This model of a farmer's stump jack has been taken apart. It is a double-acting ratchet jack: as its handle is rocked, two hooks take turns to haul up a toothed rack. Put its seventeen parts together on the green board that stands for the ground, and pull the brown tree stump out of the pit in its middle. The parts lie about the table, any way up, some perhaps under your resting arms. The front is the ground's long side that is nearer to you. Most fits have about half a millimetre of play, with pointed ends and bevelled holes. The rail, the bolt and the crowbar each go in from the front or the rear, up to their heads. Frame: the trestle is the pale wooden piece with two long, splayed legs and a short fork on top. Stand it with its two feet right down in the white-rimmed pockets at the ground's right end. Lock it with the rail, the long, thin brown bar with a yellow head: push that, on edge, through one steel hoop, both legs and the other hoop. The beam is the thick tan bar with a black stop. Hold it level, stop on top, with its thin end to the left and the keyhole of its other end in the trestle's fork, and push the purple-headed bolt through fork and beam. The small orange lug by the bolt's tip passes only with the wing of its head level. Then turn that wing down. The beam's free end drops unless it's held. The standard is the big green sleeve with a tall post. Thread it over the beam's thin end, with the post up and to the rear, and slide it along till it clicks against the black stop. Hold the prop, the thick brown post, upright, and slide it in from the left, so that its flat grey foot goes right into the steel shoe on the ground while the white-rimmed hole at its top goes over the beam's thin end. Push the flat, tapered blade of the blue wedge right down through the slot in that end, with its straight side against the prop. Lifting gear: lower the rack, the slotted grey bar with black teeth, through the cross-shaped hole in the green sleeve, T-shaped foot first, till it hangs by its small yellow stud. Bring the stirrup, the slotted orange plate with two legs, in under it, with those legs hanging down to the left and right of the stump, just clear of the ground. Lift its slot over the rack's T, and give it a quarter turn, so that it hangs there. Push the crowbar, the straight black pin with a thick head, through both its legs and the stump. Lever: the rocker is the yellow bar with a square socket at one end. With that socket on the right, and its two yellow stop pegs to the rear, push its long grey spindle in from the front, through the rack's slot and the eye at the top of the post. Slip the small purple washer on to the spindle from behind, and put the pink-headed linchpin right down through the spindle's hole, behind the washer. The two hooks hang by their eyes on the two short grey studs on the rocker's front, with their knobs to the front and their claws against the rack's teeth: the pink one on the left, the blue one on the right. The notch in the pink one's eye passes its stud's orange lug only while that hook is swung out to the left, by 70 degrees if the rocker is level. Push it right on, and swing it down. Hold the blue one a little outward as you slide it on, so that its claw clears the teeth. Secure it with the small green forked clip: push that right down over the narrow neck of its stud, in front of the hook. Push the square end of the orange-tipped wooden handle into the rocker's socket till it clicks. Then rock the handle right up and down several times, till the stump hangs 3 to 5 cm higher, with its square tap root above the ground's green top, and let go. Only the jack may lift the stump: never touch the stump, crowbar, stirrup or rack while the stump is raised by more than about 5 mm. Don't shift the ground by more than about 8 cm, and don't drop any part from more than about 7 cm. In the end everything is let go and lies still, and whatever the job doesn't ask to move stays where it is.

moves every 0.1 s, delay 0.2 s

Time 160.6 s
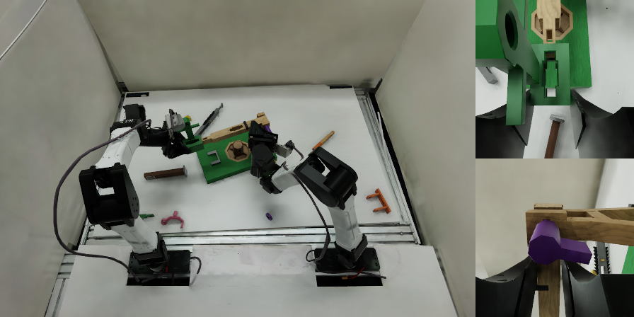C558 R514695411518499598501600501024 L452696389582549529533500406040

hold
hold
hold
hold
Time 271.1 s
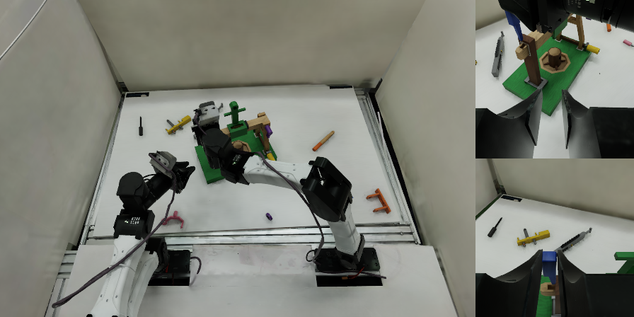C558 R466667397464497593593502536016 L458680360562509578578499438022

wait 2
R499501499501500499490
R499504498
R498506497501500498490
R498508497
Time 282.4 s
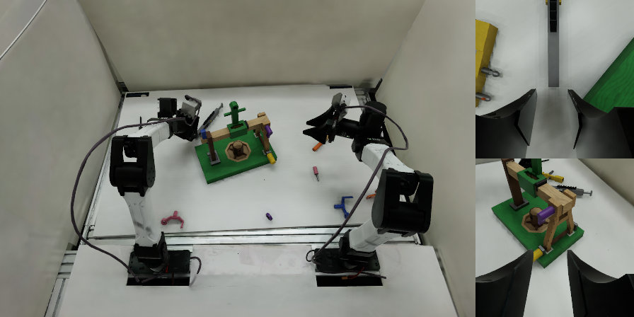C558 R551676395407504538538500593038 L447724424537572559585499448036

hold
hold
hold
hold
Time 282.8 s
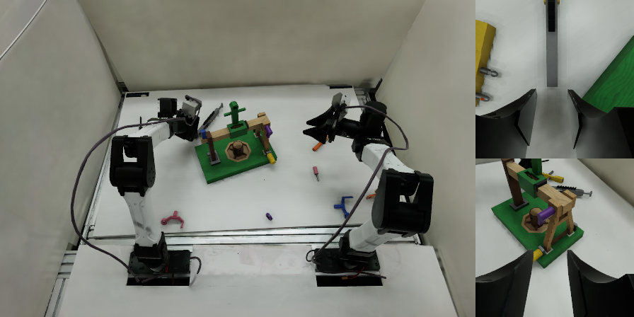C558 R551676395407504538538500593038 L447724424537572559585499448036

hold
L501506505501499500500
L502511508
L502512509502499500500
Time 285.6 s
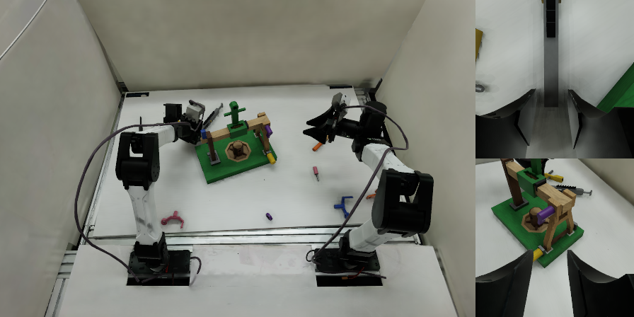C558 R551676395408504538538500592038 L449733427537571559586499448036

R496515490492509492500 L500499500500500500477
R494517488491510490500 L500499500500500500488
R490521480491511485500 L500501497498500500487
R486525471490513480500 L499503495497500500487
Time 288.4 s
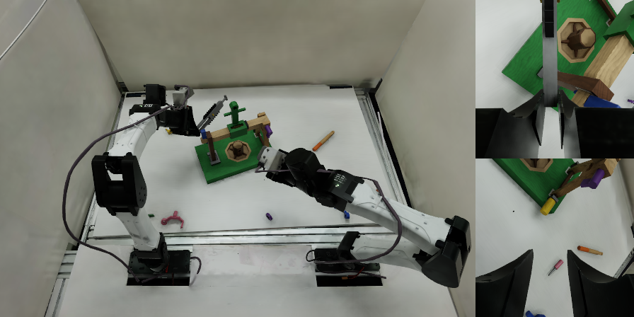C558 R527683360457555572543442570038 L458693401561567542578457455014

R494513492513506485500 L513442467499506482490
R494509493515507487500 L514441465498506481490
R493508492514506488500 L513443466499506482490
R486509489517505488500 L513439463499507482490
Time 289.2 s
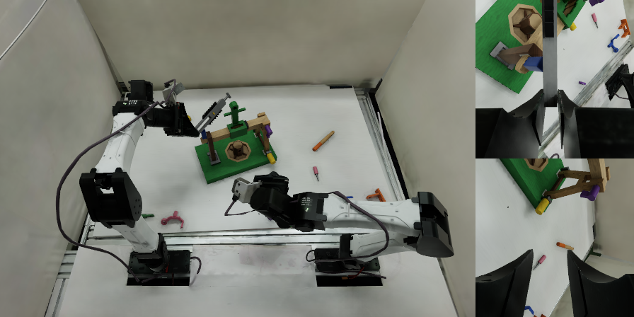C558 R515687349468545583522418553038 L462676386576557532565436460014

R487510502514503493500 L531472473506515495490
R497513513511505493500 L536486475507518500490
R503511514508506495500 L541498473508522503490
R505511510506505496500 L547507470508526505490
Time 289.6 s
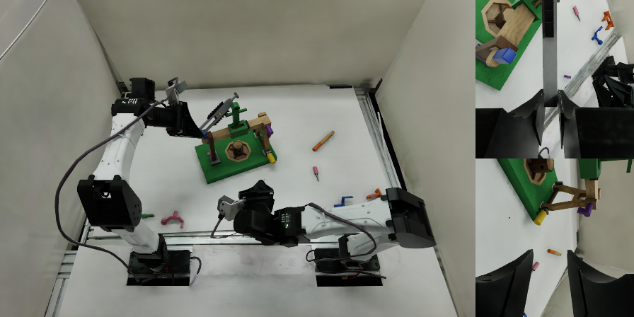C558 R507690346468537587514411543038 L467672382578556528562435456014

R506507507505504497500 L543506473508525503490
R506506505504503498500 L542511472507526503486
R507508504504503497500 L542516471507527504485
R508508504503504497500 L539513472506526502484
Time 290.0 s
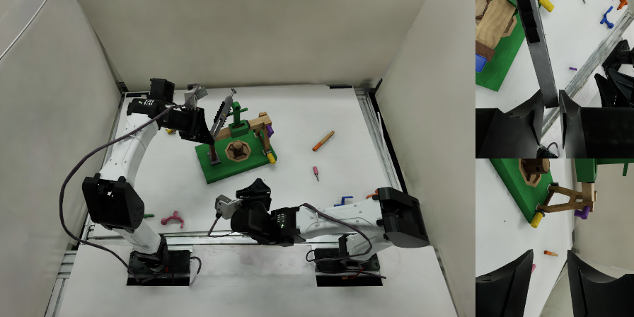C558 R506691347469536588514410541038 L476676378574564520562444446017

R507507504503503497500 L541516469507528502490
R504504503502502498500 L539517468508529503482
R503502501 L534512471508527501481
L535513470509528502481
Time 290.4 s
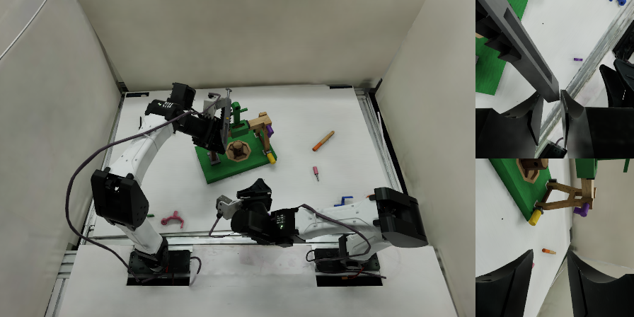C558 R508693348473534590512408538038 L484684372570571509558450436020

L531515472509527503490
L522514479507521503490
L517515483507518504484
L512512487507514503484
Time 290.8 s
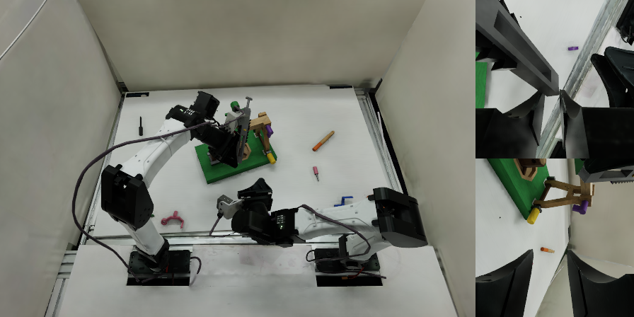C558 R508693349473533590513408537038 L496689363567574494541456420017

L510510488507513503484
L511508489506512502490
L509503494506510500490
L507501496505508499490
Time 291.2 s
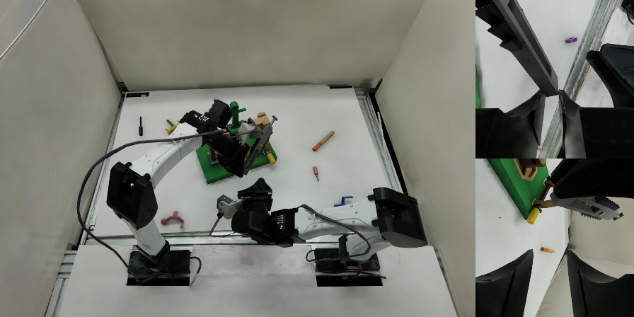C558 R508693349473533590512408537038 L499694358562578489535460415016

L506500496505507498490
L507500495504507498490
L508500494504508498490
L509498495504508498490
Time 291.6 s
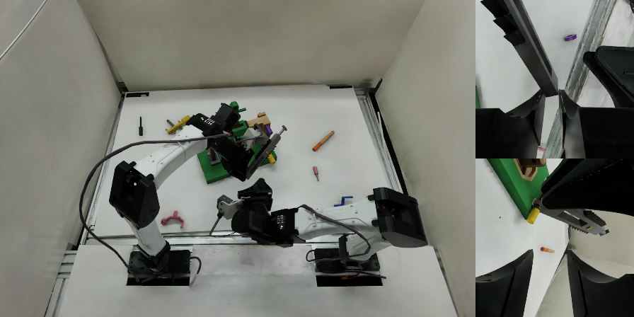C558 R508693349473533590512408537038 L500696356560579487532462413016

L509498495504508498490
L507498497504506498490
L505496499504505497490
L504494501503504496490
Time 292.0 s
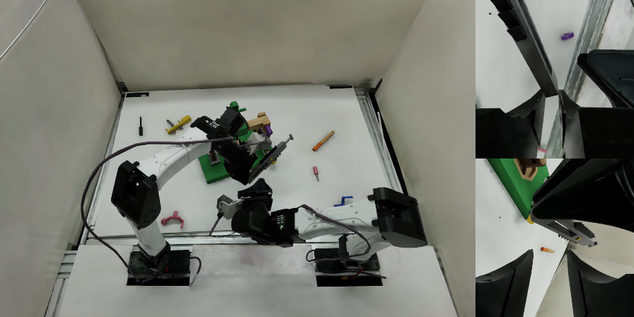C558 R508693349473533590512408537038 L502698354558580485528463412016

L503494501503504496490
L503494501503504496490
L503494501503504496490
L503494501502503497490
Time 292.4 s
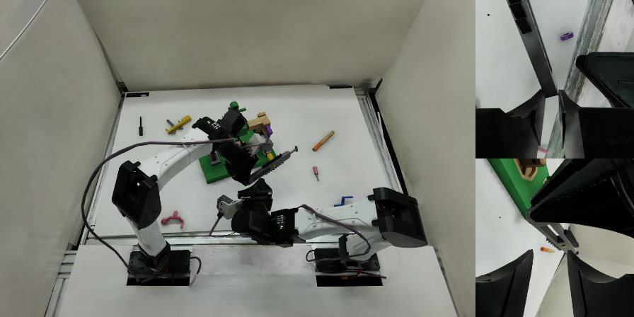C558 R508693349473533590512408537038 L503698354558580485528464411015

L502494500501502497490
L502494499501501497490
L502494499
L503494498
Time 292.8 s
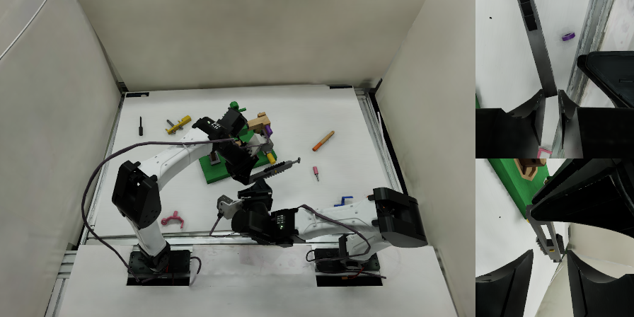C558 R509693349473533590512408537038 L503698355558580485525465410015

L502495498
L501495497
L501495498
L500496498
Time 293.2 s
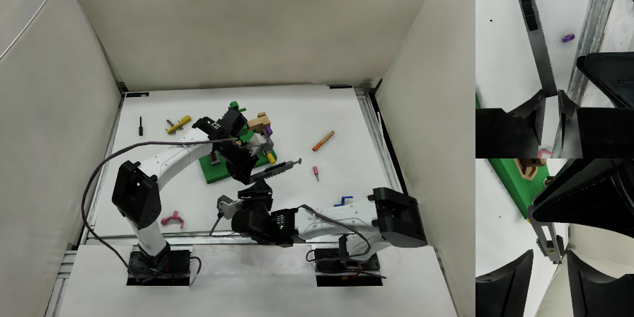C558 R509693349473533590512408537038 L503697355559579485524465410015

L500497499
hold
hold
hold
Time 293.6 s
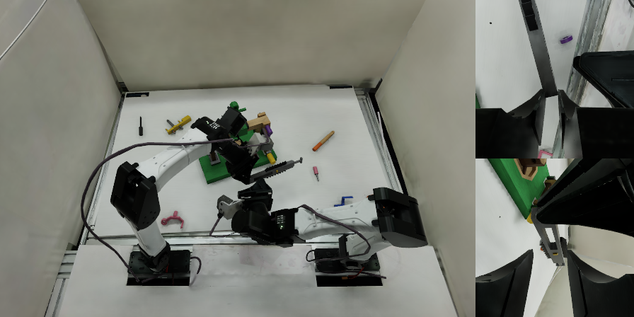C558 R509693349473533590512408538038 L504696354560579486524465409015

hold
R498495500499500507500 L498492503500497499490
R496489500498500514500 L496482505501495498490
R496481500497500522500 L495472506503494496490
R495472500497500528500 L494464508504493494490
R495466501498500532500 L492456509506491493490
R494464501498500533500 L491454509506491493490
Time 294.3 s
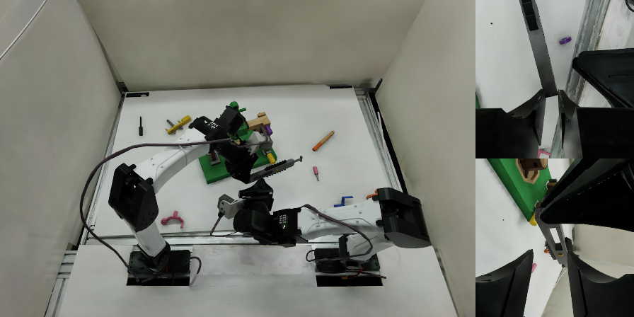C558 R508690348469533589522411540038 L503692355562577489525466409015

R493464501498500532500 L490454507505491493490
R491463501497500532500 L489454507505491493490
R488462501497499531500 L488456506505491493490
R485460501498499531500 L488458505506492494490
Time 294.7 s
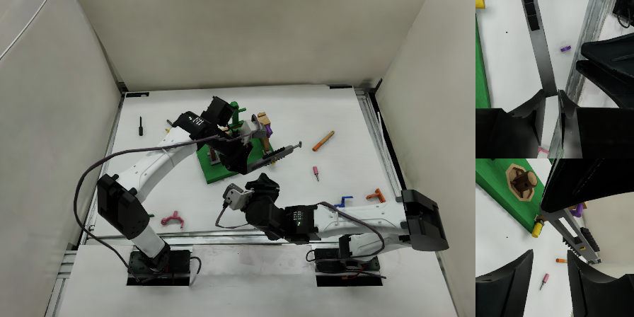C558 R508680348461525589545421542038 L501679357569573499530471409015

R478461500499498528500 L492470503504494496490
R473462499499497524500 L496482503502496498490
R472464499500496521500 L498493504500497499490
R474469498500496518500 L498498505
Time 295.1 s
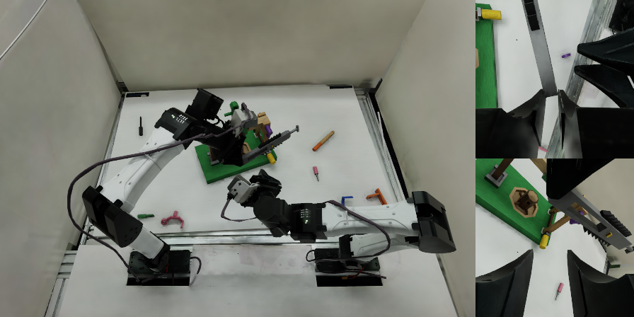C558 R506673348456518588559432544038 L498669357573568507532474409015

R480481502500498513500 L498498506
R485488506500499509500 L498498506
R488491508500500507500 L499498505
R490491509500501507500 L500498504
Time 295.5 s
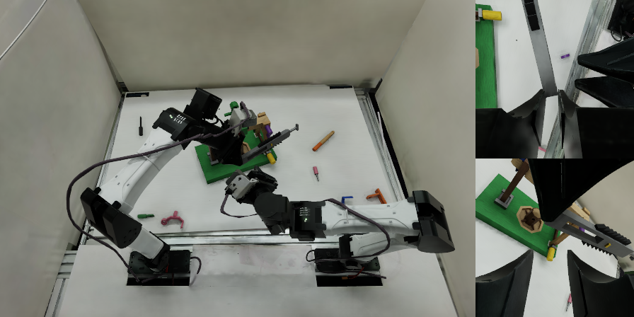C558 R502669348453515587564438545038 L498669357573568507534473410015

R491492510500501506500 L501499503
R490492510500501506500 L501501502
R491492508500500506500 L501503502
R490490505501500507500 L500504502
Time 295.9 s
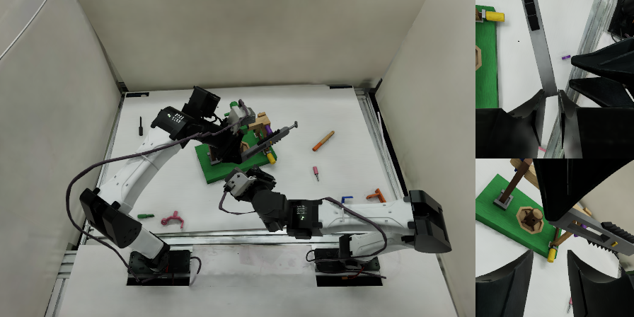C558 R502671351454515588565438544038 L498668358573568508534474410015

R490488503501499507500 L500503501
R491488502501499506500
R492490502501499505500
R492490502501499505500
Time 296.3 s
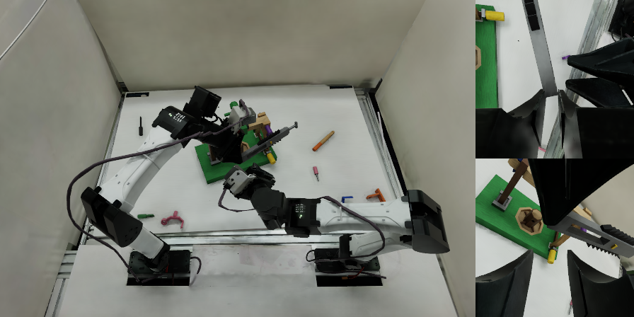C558 R502671352454515588566439544038 L498668358573568507534473410015

R493491502501500505500
R495491501500500504500
R497493501
R499496500
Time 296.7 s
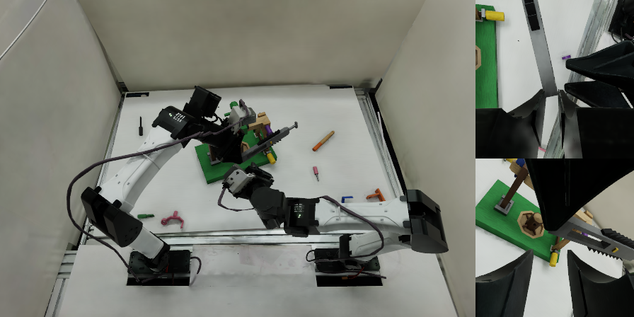C558 R500669352454513588567441544038 L498668358573568507534473410015

hold
R501502500
R501502500
R501502500
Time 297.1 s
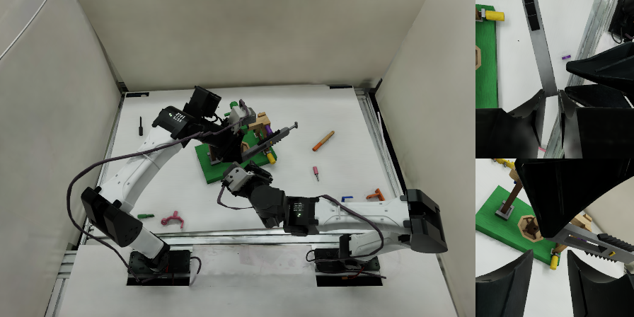C558 R499668352453512588568442544038 L498668358573568507534473410015

hold
hold
hold
hold
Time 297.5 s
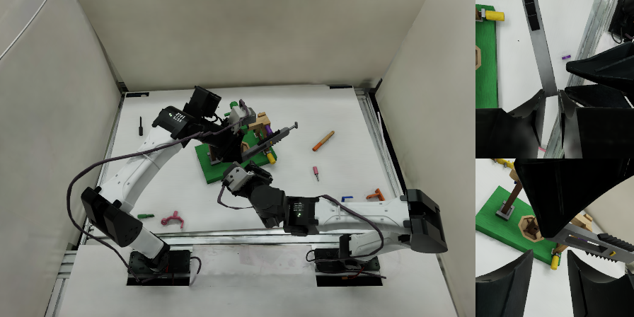C558 R500668352453512588569443544038 L498668358573568507534473410015

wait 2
R498504495501496495500 L487506494498501503490
R496508490501492492500 L474511488495502506490
R495509488501490490500 L469513485494502507490
R496512485502489488500 L461514481493502508490
R497515482502487487500 L459514478493502507490
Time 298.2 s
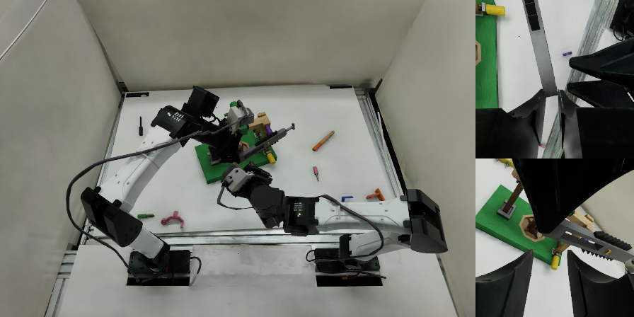C558 R499669352451514586566441547038 L493671358570571506537472412015

R497516478503486486500 L455513477493502507490
R496517477503485486500 L453514477493502507490
R494516477504485486500 L454514476492503507490
R493517477504485487500 L455516475491503507490
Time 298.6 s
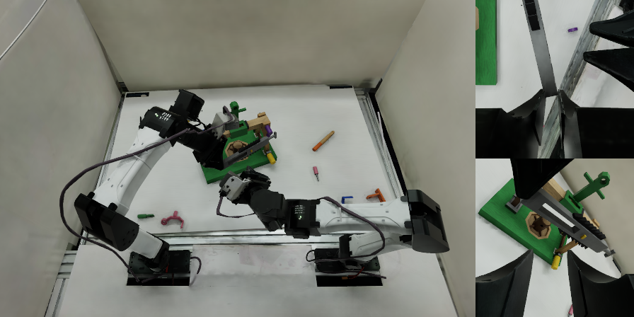C558 R497672347444518581554434552038 L480674355564576505542470414015

R490517477504485487500 L455517475489502507490
R488517477504484487500 L455518474488501507490
R486517477504484487500 L457517474488500507490
R478522476505483486500 L465517475488498507490
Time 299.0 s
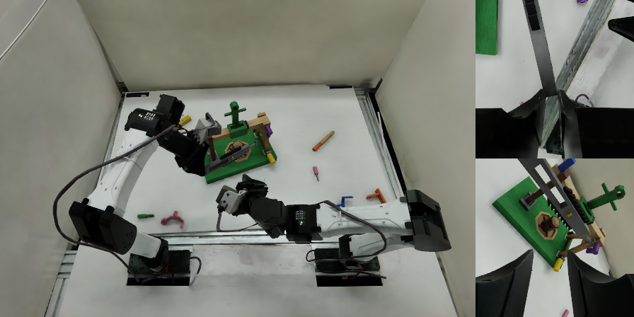C558 R494676342436523573540428557038 L466678352559581502547468418015

R470527474505481484500 L473516476487497507490
R474525479504485486500 L483512480489498505490
R467516485504487491500 L486511482489497504490
R460504490503490496500 L487511483489497504490
